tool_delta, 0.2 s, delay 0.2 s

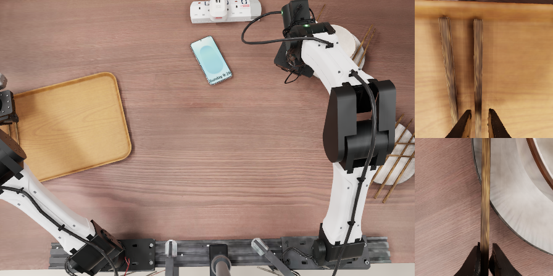R 229 855 475, 16 95 28, 88 -1 -47, 5. L -525 865 325, 5 100 0, 96 -5 28, 14. Camera 889, -1 95 30, 100 1 0

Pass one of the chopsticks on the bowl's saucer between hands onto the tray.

R490451452509504482495 L503530442503508492505
